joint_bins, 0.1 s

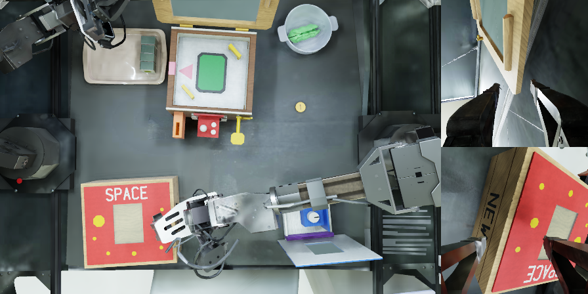R joints 12 27 -12 7 43 -103, -148 109 134, -21 49 -85, -33 78 53, 64. L joints 66 -1 47 -132 68 -46, 318 164 289, 35 -92 17, 92 31 -25, 35. Camera -10 6 886, 3 -2 -100, -1 -100 2

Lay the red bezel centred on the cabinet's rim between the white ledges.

128 128 128 128 128 128 255 128 128 128 127 128 129 140
